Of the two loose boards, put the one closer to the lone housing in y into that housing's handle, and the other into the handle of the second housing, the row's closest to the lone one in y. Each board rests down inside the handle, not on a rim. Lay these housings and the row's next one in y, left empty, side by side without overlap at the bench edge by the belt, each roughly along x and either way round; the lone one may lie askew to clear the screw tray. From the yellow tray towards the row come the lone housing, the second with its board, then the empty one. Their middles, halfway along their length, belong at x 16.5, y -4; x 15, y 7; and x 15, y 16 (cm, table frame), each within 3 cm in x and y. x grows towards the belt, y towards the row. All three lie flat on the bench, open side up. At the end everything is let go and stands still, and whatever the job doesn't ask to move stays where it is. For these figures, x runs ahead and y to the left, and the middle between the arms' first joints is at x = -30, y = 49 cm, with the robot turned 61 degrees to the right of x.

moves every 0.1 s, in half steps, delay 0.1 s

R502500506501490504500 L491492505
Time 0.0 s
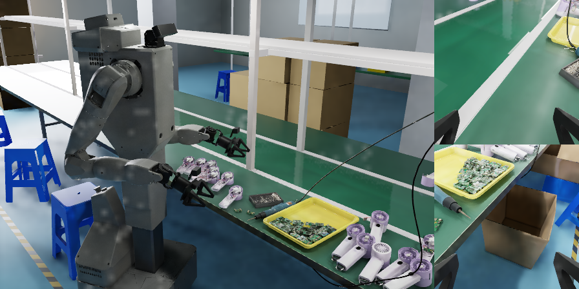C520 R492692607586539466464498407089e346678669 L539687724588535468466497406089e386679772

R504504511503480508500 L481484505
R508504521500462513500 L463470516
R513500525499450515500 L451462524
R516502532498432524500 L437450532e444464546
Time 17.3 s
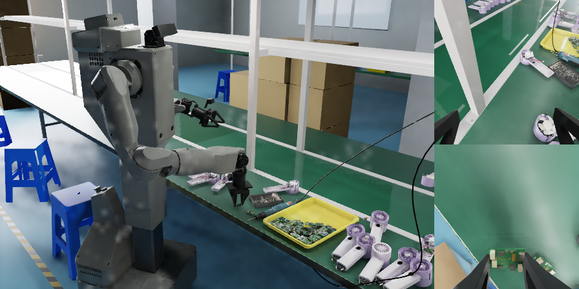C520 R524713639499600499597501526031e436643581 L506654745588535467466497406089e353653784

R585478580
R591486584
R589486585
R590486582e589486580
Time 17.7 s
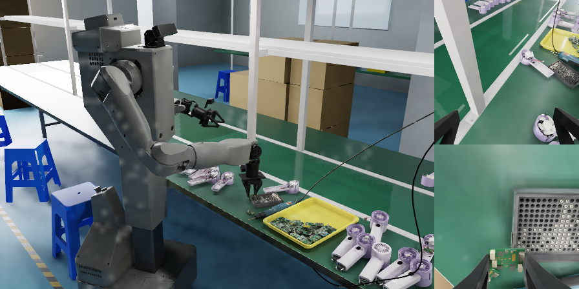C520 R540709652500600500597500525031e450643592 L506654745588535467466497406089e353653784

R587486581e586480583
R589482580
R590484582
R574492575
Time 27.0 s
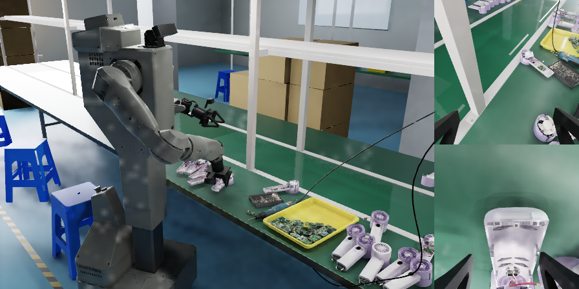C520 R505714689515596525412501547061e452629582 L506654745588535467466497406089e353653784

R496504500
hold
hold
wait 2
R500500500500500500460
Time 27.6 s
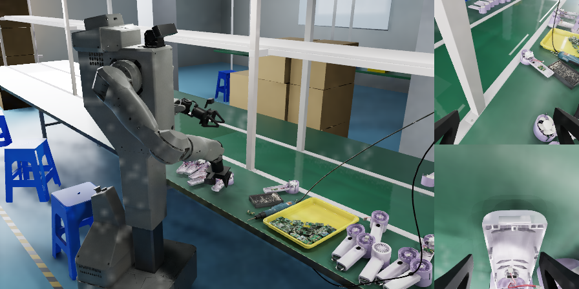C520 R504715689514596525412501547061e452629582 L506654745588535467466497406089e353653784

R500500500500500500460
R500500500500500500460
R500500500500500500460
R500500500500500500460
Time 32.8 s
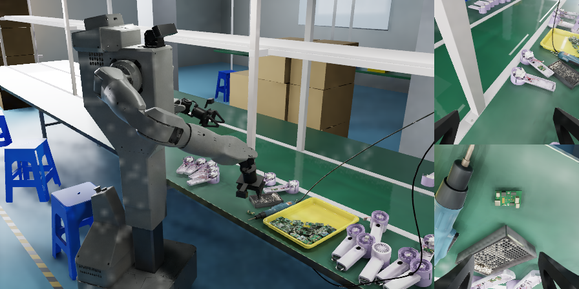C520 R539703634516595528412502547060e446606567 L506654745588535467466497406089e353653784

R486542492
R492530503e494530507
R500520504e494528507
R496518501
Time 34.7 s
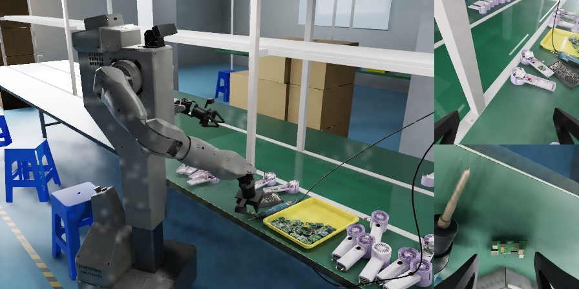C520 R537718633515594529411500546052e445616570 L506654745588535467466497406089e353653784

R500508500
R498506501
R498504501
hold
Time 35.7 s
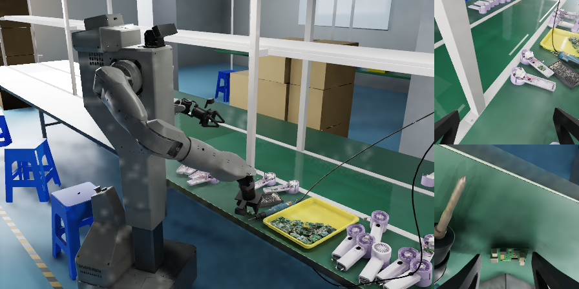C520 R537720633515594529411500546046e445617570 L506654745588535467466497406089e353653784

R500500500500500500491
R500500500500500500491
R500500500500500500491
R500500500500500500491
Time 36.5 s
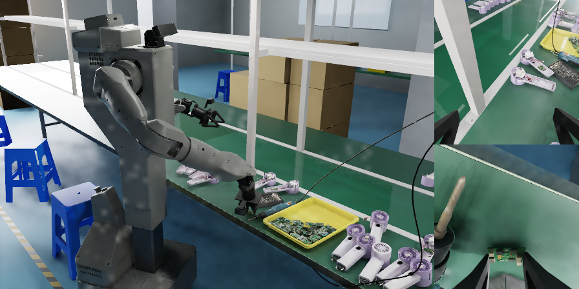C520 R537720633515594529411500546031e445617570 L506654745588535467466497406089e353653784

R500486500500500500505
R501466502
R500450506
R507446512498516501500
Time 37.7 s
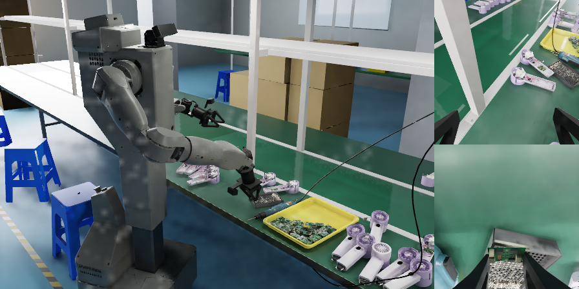C520 R541710647524596513451501587031e446625576 L506654745588535467466497406089e353653784

R508490614497604520500e572554597
R502494621499612526500e575562611
R495496625500616530500e575566622
R489498626501618532500e572568631
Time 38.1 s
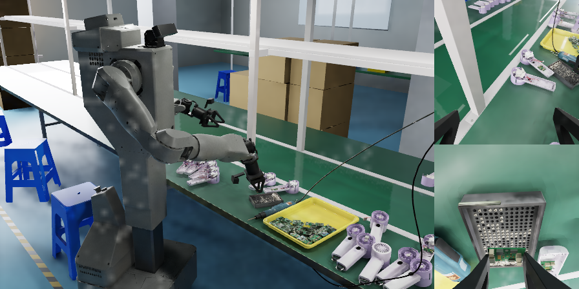C520 R548706658529596504487500599031e454630585 L506654745588535467466497406089e353653784

R488494630505616532500e569566635
R488496630508606529500e561558631
R492498622509598524500e552546624
R496504599508574516500e540532596
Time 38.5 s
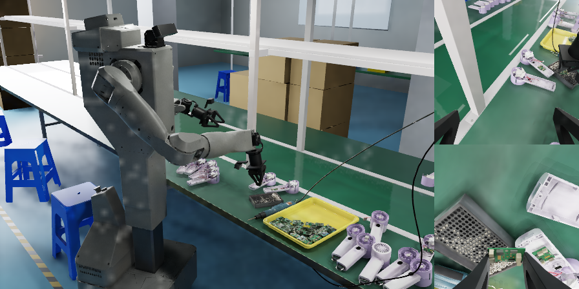C520 R549705674516598492547500588031e463638602 L506654745588535467466497406089e353653784

R502508576507552508500e528518571
R502512552503522503500
R502518529
R504516516
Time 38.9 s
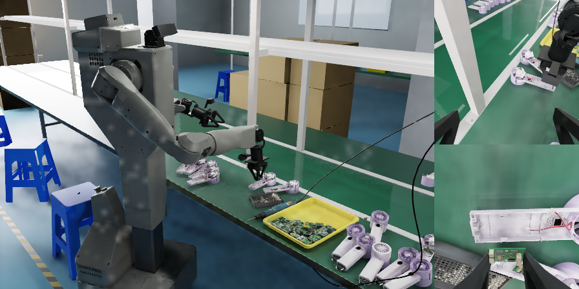C520 R549706688509599492571499570031e469642615 L506654745588535467466497406089e353653784

R501514515
R500510511e510490503
R501506508e510486498
hold
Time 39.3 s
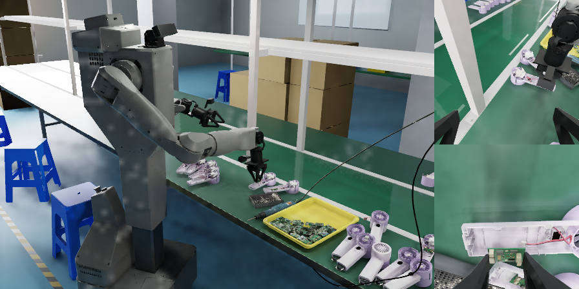C520 R548710690507599492571501570031e469643617 L506654745588535467466497406089e353653784

R508492499
R508492499
R504496500
hold
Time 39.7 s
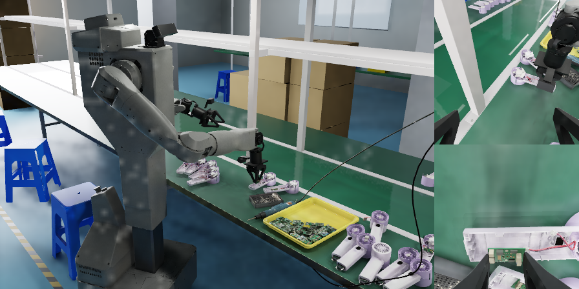C520 R548710690507599492571501570031e470642617 L506654745588535467466497406089e353653784

hold
R501504497500496500500
R500508496500492500500
R500516494
R500520494
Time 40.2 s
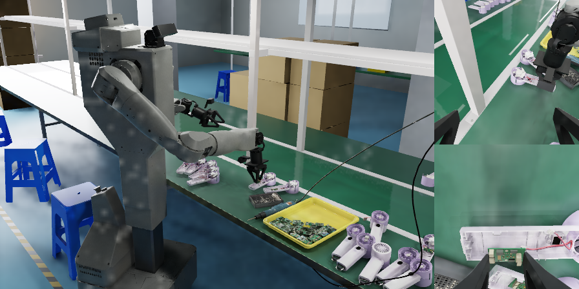C520 R549710690508599493570500572031e470642617 L506654745588535467466497406089e353653784

R498520494
R497514497
R497508499e503494497
R497506499e502492495
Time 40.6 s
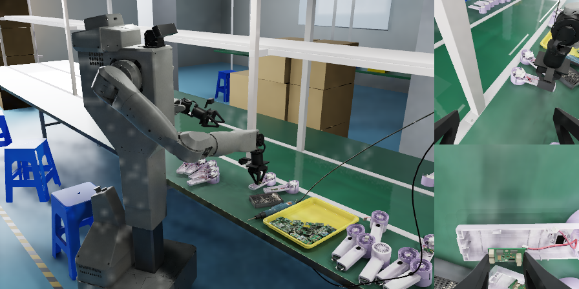C520 R550712689508599492570500572031e470642617 L506654745588535467466497406089e353653784

R497504497
hold
hold
hold
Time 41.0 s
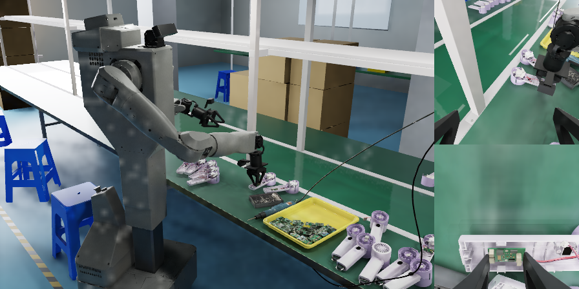C520 R549714689508599492569501573031e470642617 L506654745588535467466497406089e353653784

hold
hold
R500496500500498500516
R500492500500498500516
R500478500500500500511
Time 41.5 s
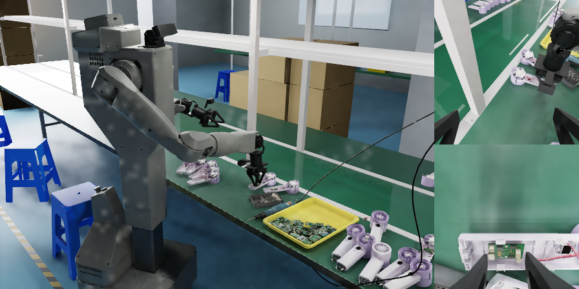C520 R549713689508599492569501573040e470641617 L506654745588535467466497406089e353653784

R498466501
R482452502500492500500
R465446502499482498500
R425464504499464496500
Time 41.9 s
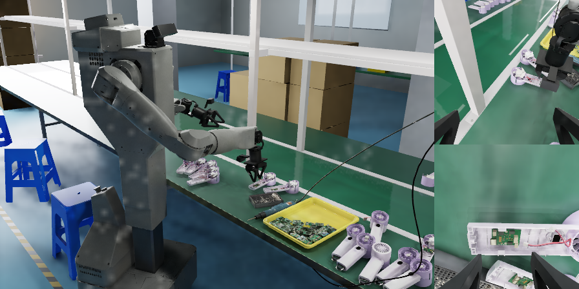C520 R547706690508599492566500575045e470639614 L506654745588535467466497406089e353653784

R395484504496450495500e472482429
R377496502495444493500e463488428
R377496502496444495500
R382492505498446494500
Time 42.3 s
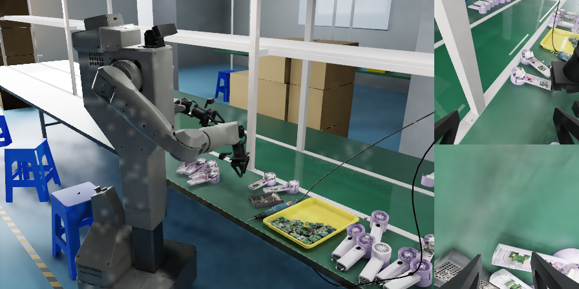C520 R527702692514599494536500593045e465636602 L506654745588535467466497406089e353653784

R383492507499446492500e445518450
R381490507499444492500e436528453
R373498508500444496500
R369502510501444497500
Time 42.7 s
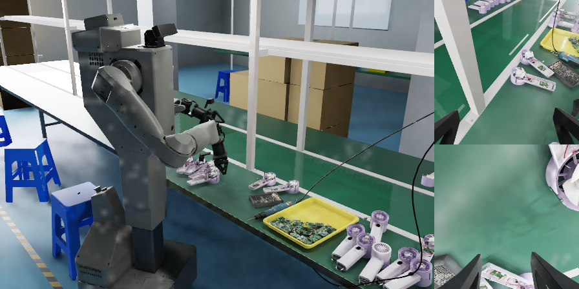C520 R505700694522598501497500600046e456638592 L506654745588535467466497406089e353653784

R378494509502446495500e425534464
R383492507502446493500e412546469
R372498511504442492500e405546467
R386524508503460501500
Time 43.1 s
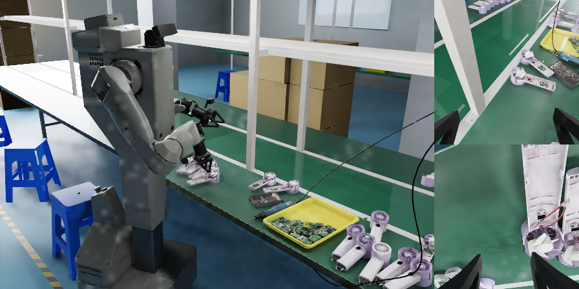C520 R484698696526596510459502591046e445642586 L506654745588535467466497406089e353653784

R435536503501480502500
R486530497499494498500e458530501
R503522497e459532504
R493520498
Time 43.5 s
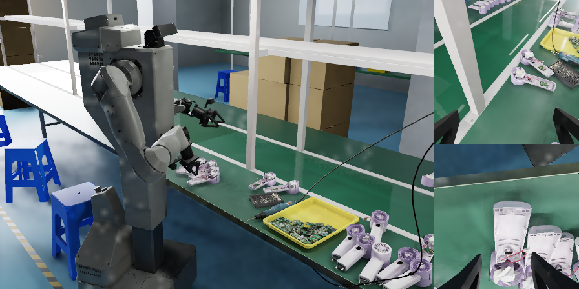C520 R472702697525596515446501584046e435647583 L506654745588535467466497406089e353653784

R483516500
R494504500
hold
hold
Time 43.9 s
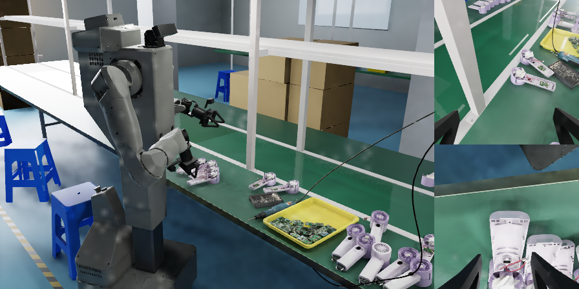C520 R470706697523596515446500584046e431650584 L506654745588535467466497406089e353653784

hold
R496508500500502500516
R492516501500506500516
R492532501500506500509
R494546500e461530510
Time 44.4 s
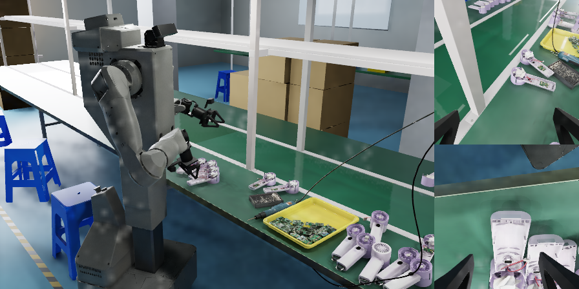C520 R470706697524596515447500585061e430651584 L506654745588535467466497406089e353653784

R494544500e461530510
R487540500
R492524501
R503514497
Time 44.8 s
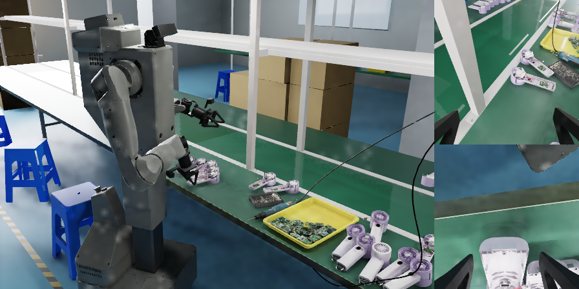C520 R468714698523596515448499586061e425655586 L506654745588535467466497406089e353653784

R502506499
R500504500e489508504
Re490508502
hold
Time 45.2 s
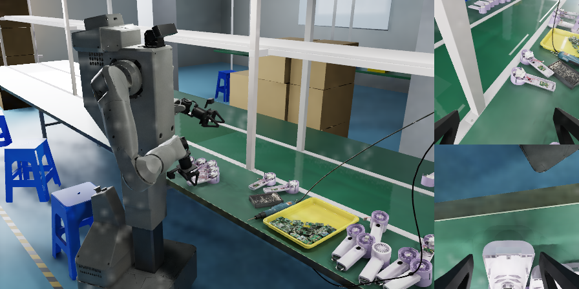C520 R470715697524596515449500586061e424655586 L506654745588535467466497406089e353653784

R497504499
R497504499
hold
hold
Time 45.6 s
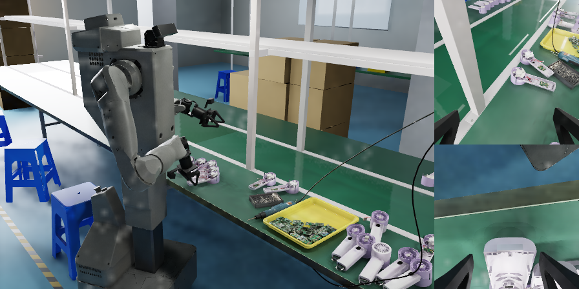C520 R470715697524596515449500586061e424656586 L506654745588535467466497406089e353653784

hold
R502500499500500500460
R502500499500500500460
R500500500500500500460
R500500500500500500460
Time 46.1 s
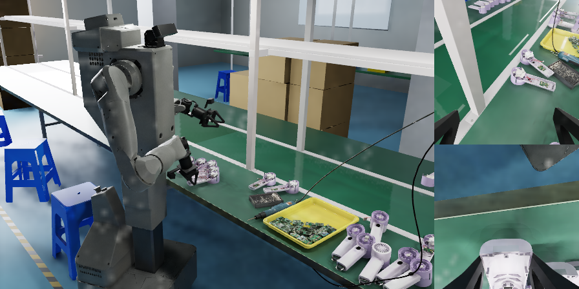C520 R470715697524596515449500586041e424656586 L506654745588535467466497406089e353653784

R500500500500500500460
R500500500500500500460
R500494500
R500486500
R504468499
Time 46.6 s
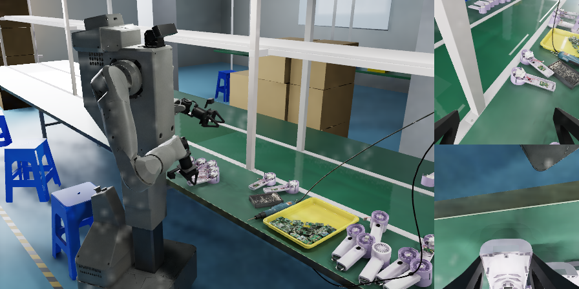C520 R470715697524596514449500586041e424656586 L506654745588535467466497406089e353653784

R504452500
R540452509502496499490
R572462512501492497490
R607480514500492496490
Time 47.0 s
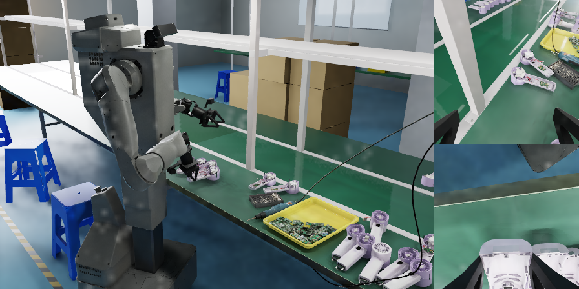C520 R472709697522597514447499585041e427654586 L506654745588535467466497406089e353653784

R623490516501490497490
R628496517499490498490e604450523
R630494516499492498490e611436525
R641490518501490497490e614430531
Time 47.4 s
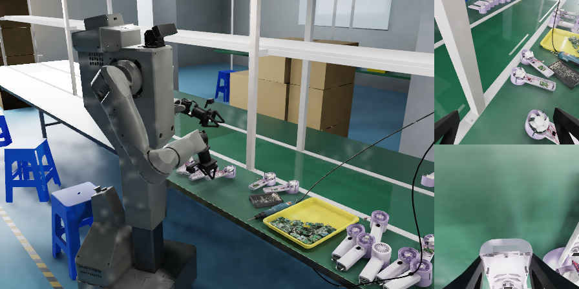C520 R493708699521596516442499581041e442649591 L506654745588535467466497406089e353653784

R652490519499488496490e608434539
R655492516498488494490e600438546
R643494518498490494490
R592512513499494496490
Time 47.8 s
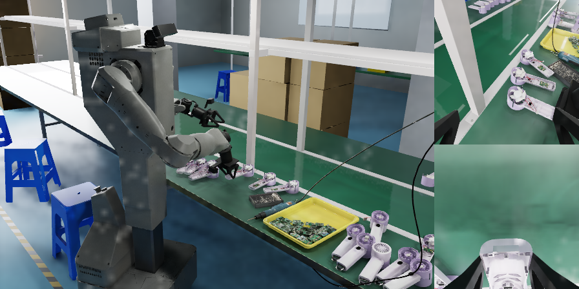C520 R521708702520596519436499577040e459638597 L506654745588535467466497406089e353653784

R547534511e536480529
R504540511e521488516
R502526506
R511504507
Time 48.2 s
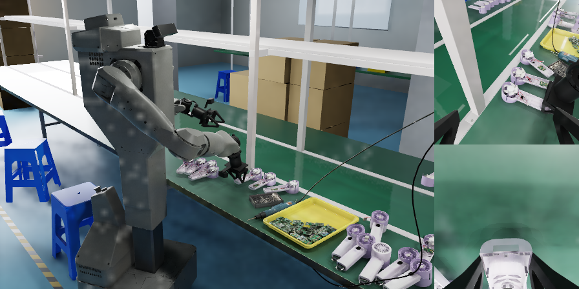C520 R528715702519597517434500575040e466634602 L506654745588535467466497406089e353653784

R505506507
R502502506
R502498506
R500498506
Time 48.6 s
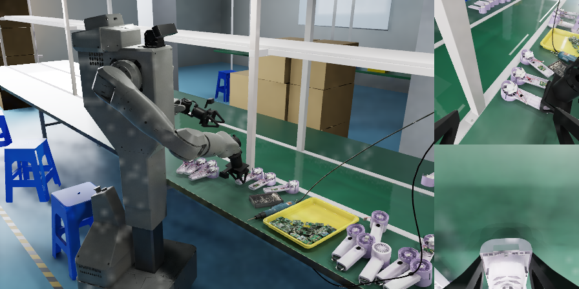C520 R529716703520596518435500576040e466634602 L506654745588535467466497406089e353653784

R500498506
R500498506
R500498506
hold
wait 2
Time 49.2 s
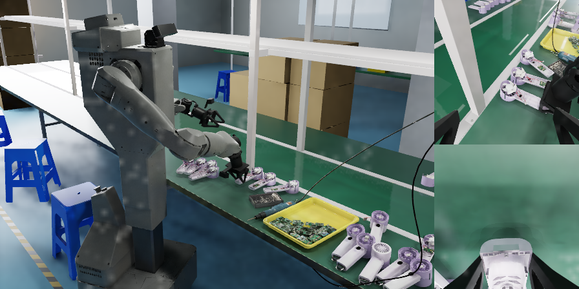C520 R529716703520596518434500576040e467635603 L506654745588535467466497406089e353653784

hold
R500498500500500500521
R500496500500500500521
R500484500500500500519
R499474498
R499458498
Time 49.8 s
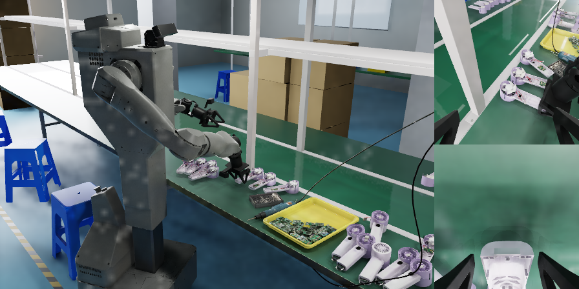C520 R529715704520596518435499576059e467634602 L506654745588535467466497406089e353653784

R503444497
R501436480e511452472
R496434467e507442461
R498440437
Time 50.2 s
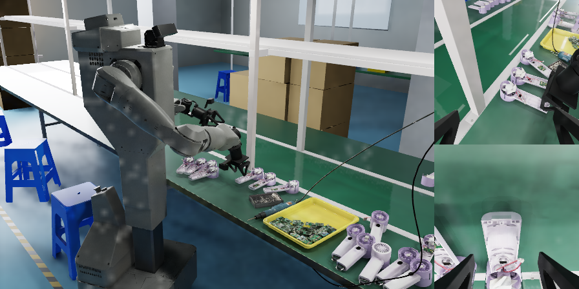C520 R528704704520596519434498575059e467629599 L506654745588535467466497406089e353653784

R494454413
R492468414
R492476426e471458445
R492486450e484464463
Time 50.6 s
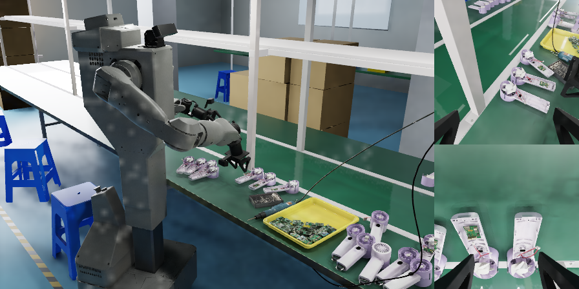C520 R528695690521596519435500576059e464620588 L506654745588535467466497406089e353653784

R493488469
R501488485
R502492493
hold
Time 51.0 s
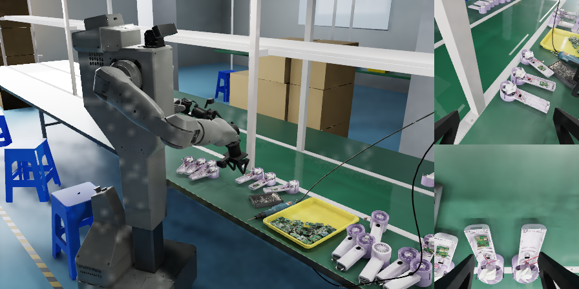C520 R526695684520596518435499576059e462616584 L506654745588535467466497406089e353653784

hold
hold
hold
hold
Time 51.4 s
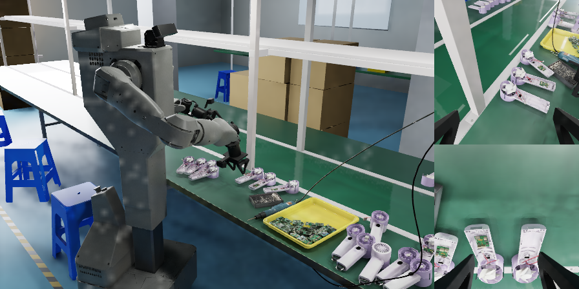C520 R526695684520596518435499576059e462616584 L506654745588535467466497406089e353653784

hold
hold
hold
hold
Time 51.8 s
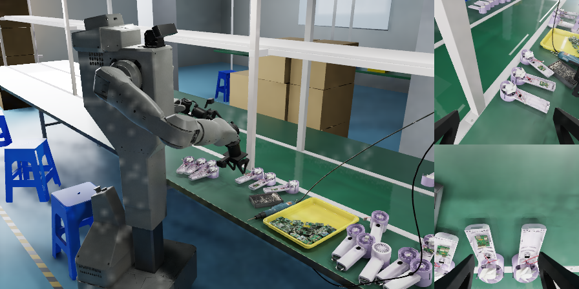C520 R526694684520596518435499576059e461616584 L506654745588535467466497406089e353653784

hold
hold
hold
hold
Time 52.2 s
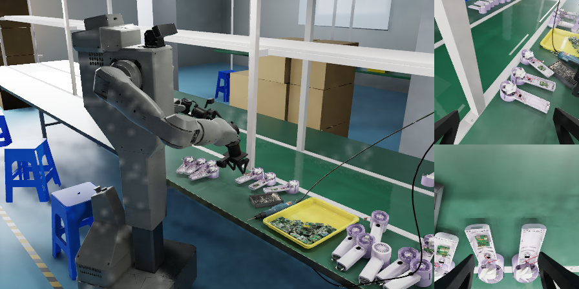C520 R526694684520596518435499576059e461616584 L506654745588535467466497406089e353653784

done
